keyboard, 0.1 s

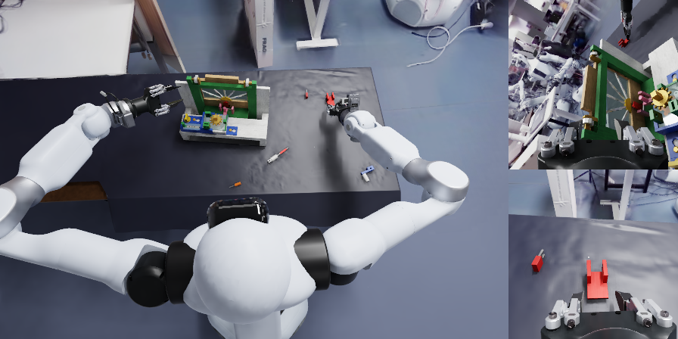R 327 1141 706, -8 70 71, 99 -1 12, 44. L -269 880 592, 71 40 57, 3 80 -60, 45. Camera 1167, -1 94 34, 100 1 0

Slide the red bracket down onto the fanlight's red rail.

R> w1
